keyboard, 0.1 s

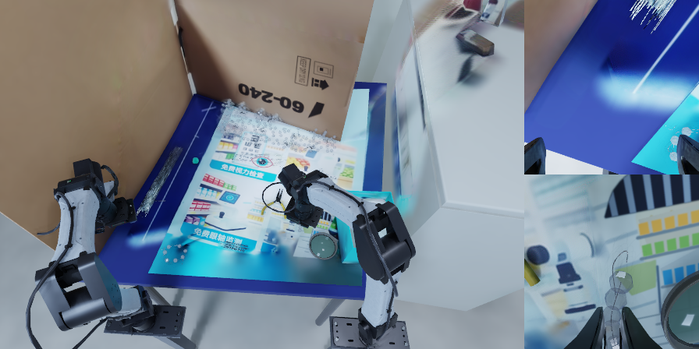R 138 921 451, 6 100 8, 89 -2 -45, 12. L -403 837 403, -6 99 14, 93 0 36, 84. Camera 972, 1 82 57, 100 -1 0

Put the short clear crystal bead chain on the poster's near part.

R> x6
